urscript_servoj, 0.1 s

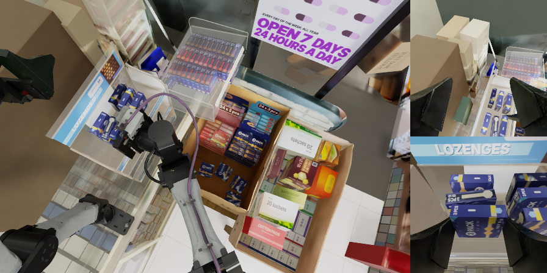R joints 49 100 75 15 -41 -6, 257 223 587, 0 99 -13, 100 0 -2, 68. L joints 17 71 125 -59 -3 0, 256 315 875, 94 33 -8, 34 -94 0, 87. Camera 159 -87 1228, 27 13 -95, 43 -90 0
servoj([0.8498, 1.7445, 1.3165, 0.2566, -0.7207, -0.0986]) # right
rq_move(57) # right
servoj([0.2887, 1.2435, 2.1852, -1.0246, -0.0576, -0.0070]) # left
rq_move(0) # left

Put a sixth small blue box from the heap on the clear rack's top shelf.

servoj([0.8614, 1.7166, 1.3137, 0.2400, -0.7274, -0.1024]) # right
rq_move(68) # right
